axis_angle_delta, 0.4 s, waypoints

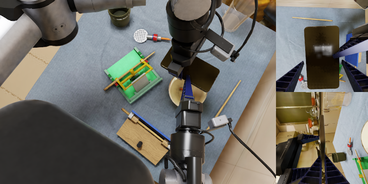R 372 -98 225, 91 38 -15, -14 -5 -99, 8. L 407 -79 231, -15 -36 -92, -99 2 15, 94. Camera 167 -56 904, 14 9 -99, 52 -85 0

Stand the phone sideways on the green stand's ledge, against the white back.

right position: -0.2 -0.3 0.4; rotation: -0.85 -0.52 -0.10 3.7; gripper: 0.0
left position: 0.7 1.5 3.7; rotation: -0.28 -0.93 0.25 0.2; gripper: 9.6
